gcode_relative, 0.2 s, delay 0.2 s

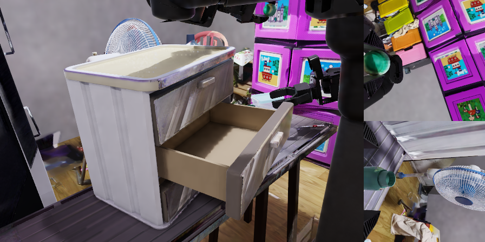R 325 -71 125, 77 59 -26, 61 -79 2, 87. L 359 -79 441, -8 -98 -16, -36 -12 93, 38. Camera -162 733 457, 72 -57 -40, -64 -77 -7

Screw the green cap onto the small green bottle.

T1 G91 G1 X-1.8 Y2.6 Z-12.7 A-0.8 B1.1 C-2.3 S87.4
T2 G91 G1 X0.0 Y0.0 Z0.0 A0.0 B0.0 C0.0 S28.1
